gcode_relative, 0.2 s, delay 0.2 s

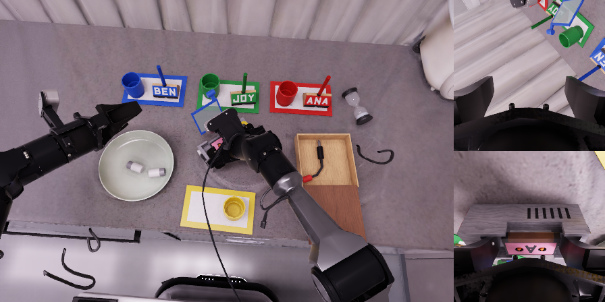R 440 -17 47, 38 30 -87, -62 78 0, 85. L 399 175 267, 68 -64 -35, 8 54 -84, 85. Camera 152 -26 762, 35 1 -94, 5 -100 1

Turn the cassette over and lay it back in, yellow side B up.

T1 G91 G1 X0.0 Y0.2 Z-0.1 A-0.1 B0.1 C0.0 S43.8
T2 G91 G1 X0.0 Y0.0 Z0.0 A0.0 B0.0 C0.0 S85.8
